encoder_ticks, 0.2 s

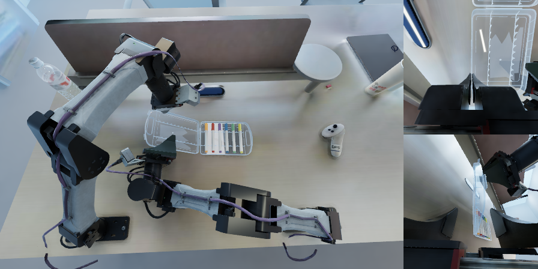R joints 78 154 106 46 82 -58, 279 128 72, 100 -7 0, -3 -51 86, 86. L joints -30 135 131 -83 10 62, 392 131 99, -3 -19 -98, -100 5 2, 2. Camera 89 11 625, 36 -2 -93, -4 -100 0
2936,3795,3256,2574,2980,1385,86,1705,3579,3539,1109,2167,2753,2

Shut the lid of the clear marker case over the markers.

2932,3779,3252,2558,2970,1395,87,1705,3572,3539,1109,2166,2754,0
